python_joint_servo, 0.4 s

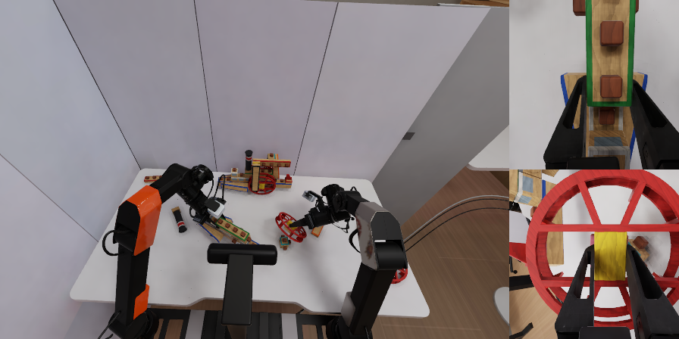R joints 4 108 -75 48 55 -29, 301 -171 107, 0 82 -57, 58 -47 -67, 24. L joints -25 117 -108 72 -34 96, 286 97 126, -16 -55 -82, -86 49 -16, 31. Camera -100 -13 808, 70 -1 -72, 3 -100 4
right.servo_j([0.062, 1.885, -1.304, 0.836, 0.965, -0.499])
right.gripper.move(0.024)
left.servo_j([-0.435, 2.033, -1.877, 1.257, -0.591, 1.680])
left.gripper.move(0.031)

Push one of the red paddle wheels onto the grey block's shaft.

right.servo_j([0.189, 1.989, -1.453, 0.861, 1.065, -0.294])
right.gripper.move(0.000)
left.servo_j([-0.415, 2.052, -1.964, 1.311, -0.654, 1.846])
left.gripper.move(0.000)
